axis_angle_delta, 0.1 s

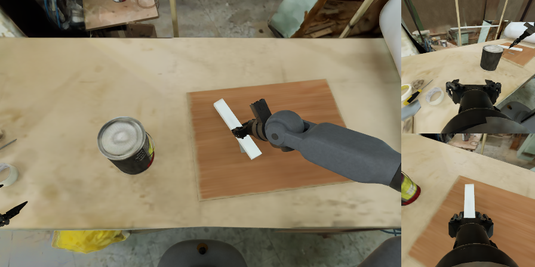R 555 -128 90, 43 25 -87, 50 -87 -1, 43. L 298 579 170, 71 -41 -57, -49 -87 0, 102. Camera 157 22 912, 42 -1 -91, -1 -100 1

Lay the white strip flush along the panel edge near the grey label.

right position: -0.9 4.1 0.0; rotation: 0.03 0.02 -1.00 4.5; gripper: 0.0
